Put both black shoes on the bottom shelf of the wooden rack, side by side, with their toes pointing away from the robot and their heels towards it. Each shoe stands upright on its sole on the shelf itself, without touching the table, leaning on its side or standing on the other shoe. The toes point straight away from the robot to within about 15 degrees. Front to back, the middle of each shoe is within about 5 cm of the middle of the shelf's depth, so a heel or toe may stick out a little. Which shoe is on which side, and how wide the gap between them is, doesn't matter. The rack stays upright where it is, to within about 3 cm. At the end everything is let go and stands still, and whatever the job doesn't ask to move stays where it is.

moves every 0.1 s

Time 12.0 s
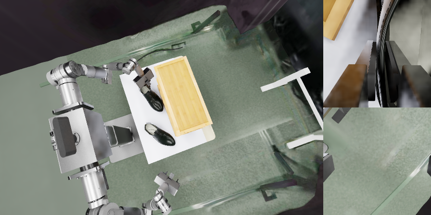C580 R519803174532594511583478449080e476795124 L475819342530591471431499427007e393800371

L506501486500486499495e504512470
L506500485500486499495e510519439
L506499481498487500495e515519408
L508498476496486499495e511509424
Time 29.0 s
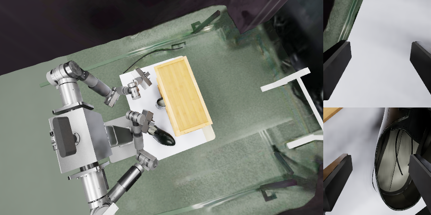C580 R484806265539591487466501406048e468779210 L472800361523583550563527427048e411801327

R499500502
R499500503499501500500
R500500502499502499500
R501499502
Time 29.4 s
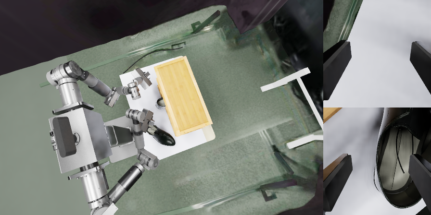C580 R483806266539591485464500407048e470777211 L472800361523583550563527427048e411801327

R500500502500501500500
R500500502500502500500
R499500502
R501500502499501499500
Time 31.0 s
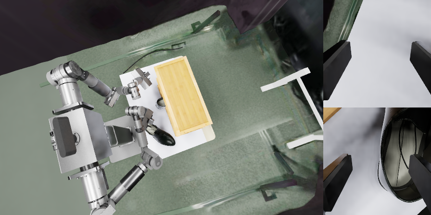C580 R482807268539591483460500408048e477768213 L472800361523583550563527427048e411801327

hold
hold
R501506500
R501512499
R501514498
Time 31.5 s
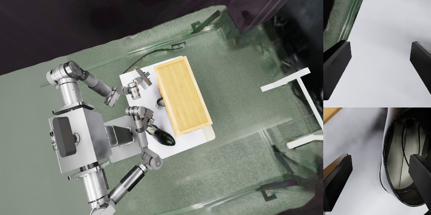C580 R483809268540590484460501408048e477769212 L472800361523583550563527427048e411801327

R501511498e488515497
R502511498e486517497
R498515499
R500513498
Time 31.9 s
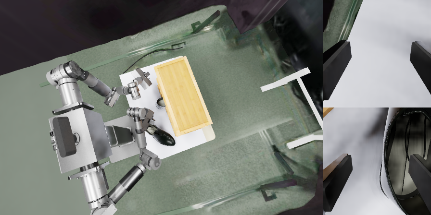C580 R484814268540590484460501408048e474775210 L472800361523583550563527427048e411801327

R501511498
R502510498e490511497
R502510498e489512497
R498510499
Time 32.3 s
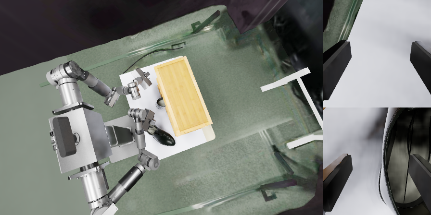C580 R485818267540590483460501408048e471778209 L472800361523583550563527427048e411801327

R500508499
R501507499
R502506498
R501505499e492507499
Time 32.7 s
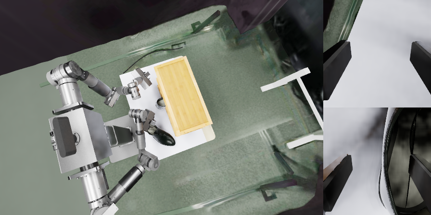C580 R486820267540590483460501408048e471780207 L472800361523583550563527427048e411801327

R501505499e491507499
R498506499
R500504499
R501504499
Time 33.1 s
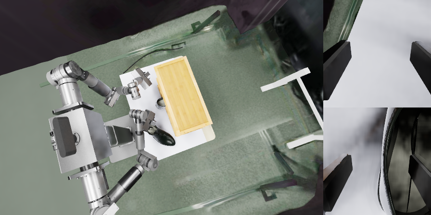C580 R486822267540590484460501408048e469782207 L472800361523583550563527427048e411801327

R501504499
R500503500
R500503500
R501503499
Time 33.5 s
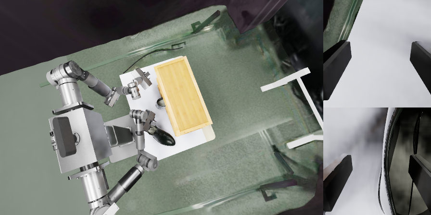C580 R486824267540590484460501408048e468783206 L472800361523583550563527427048e411801327

R500502499e494504500
R500502500e493504500
R499503500
R500503499
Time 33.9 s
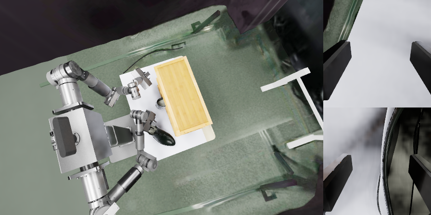C580 R486825266540590483460501408048e467784206 L472800361523583550563527427048e411801327

R500503500
R500502500
R500502499
R500503499
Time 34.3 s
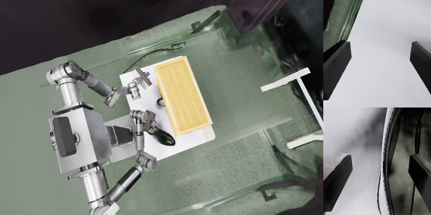C580 R486826266540590483460501408048e467784206 L472800361523583550563527427048e411801327

R501503500
hold
hold
hold
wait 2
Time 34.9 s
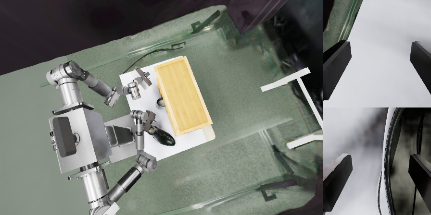C580 R487826266540590484460501408048e467784205 L472800361523583550563527427048e411801327

R500500500499500500460
R500500500499500500460
R500500500500500500473
R500500500500500500489
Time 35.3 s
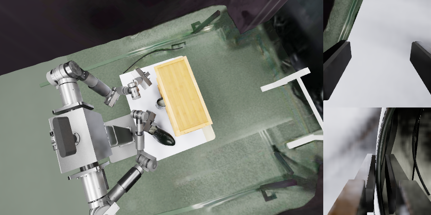C580 R487827266539590482459500409007e467784205 L472800361523583550563527427048e411801327

R499500500500500500493
R500500500500500500493
R500500500500500500493
R500493500
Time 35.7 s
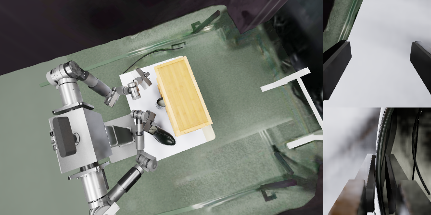C580 R487826265539590482459500409007e467784206 L472800361523583550563527427048e411801327

R500488500
R500486501
R500485501
R500485501
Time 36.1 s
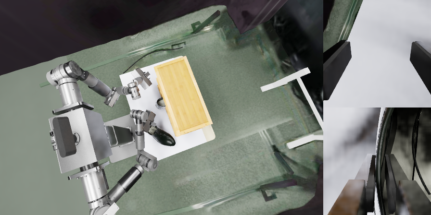C580 R486821265539590482459499409007e468783207 L472800361523583550563527427048e411801327

R501486501
R501490501
R500495500
hold
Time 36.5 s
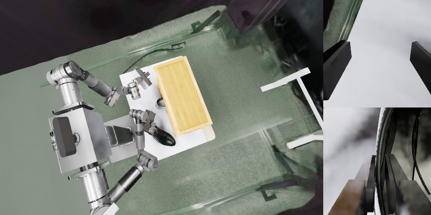C580 R486818265539590482459500409007e469781208 L472800361523583550563527427048e411801327

hold
hold
R496500505500495500493
R492501510500489500493
R492500510500489500493
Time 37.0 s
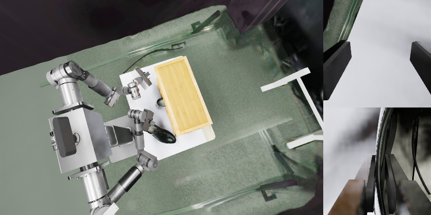C580 R484818268540591486469499405007e469781208 L472800361523583550563527427048e411801327

R493500510500489500493
R493500512500487500493
R495500513500486500493
R497500513500485500493e497504498
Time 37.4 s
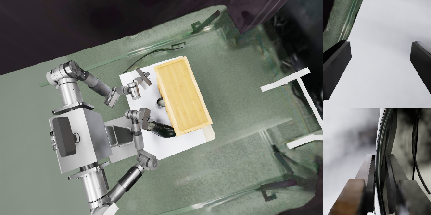C580 R482818273542590495490499401007e469781208 L472800361523583550563527427048e411801327

R501500512500484499493e498505496
R503500512501485500493
R508499509501487500493
R513499505500489500493
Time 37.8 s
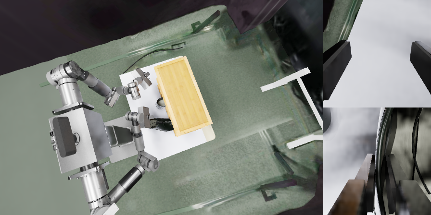C580 R483818279542591505513500401007e471782206 L472800361523583550563527427048e411801327

R514499505500490500493
R514500504500493500493e502504494
R515501503500494500493e499505495
R512502503500494500493
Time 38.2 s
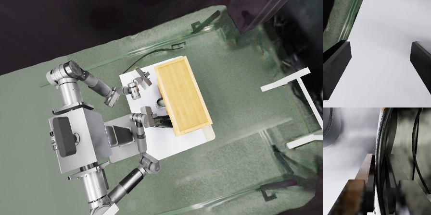C580 R489817281542590510525500403007e473782203 L472800361523583550563527427048e411801327

R513501502500495500493
R514500503500495500493
R514500503500495500493
R513501503500496500493
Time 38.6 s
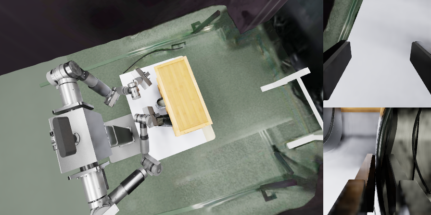C580 R494818283540591513533499406007e476782201 L472800361523583550563527427048e411801327

R514502504500497500493e499502498
R514502504500497500493e497503499
R511503504500498501493
R512503504500498500493
